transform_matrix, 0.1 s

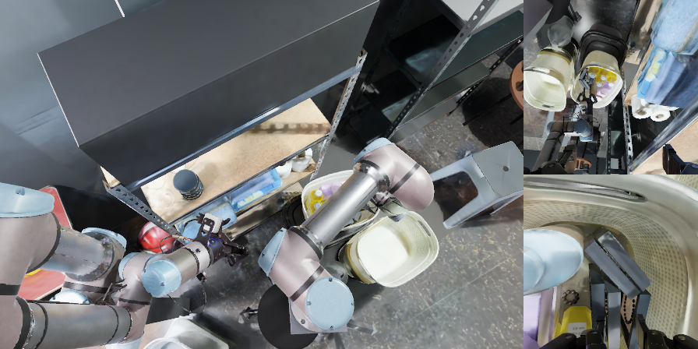R 429 -617 -512, -27 22 -94, -92 -33 18, 35. L 209 -87 92, 47 -56 -69, 77 64 0, 88. Camera 14 -145 1057, 36 -2 -93, -5 -100 0
right matrix: 0.272 -0.925 -0.267 0.429 -0.916 -0.334 0.222 -0.617 -0.294 0.184 -0.938 -0.512; gripper: 0.035
left matrix: -0.442 0.767 0.465 0.209 0.529 0.641 -0.555 -0.087 -0.724 0.001 -0.689 0.092; gripper: 0.088

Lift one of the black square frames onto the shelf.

right matrix: 0.276 -0.922 -0.271 0.422 -0.916 -0.338 0.216 -0.619 -0.291 0.188 -0.938 -0.524; gripper: 0.034
left matrix: -0.442 0.767 0.465 0.209 0.530 0.642 -0.555 -0.087 -0.724 0.001 -0.690 0.092; gripper: 0.087
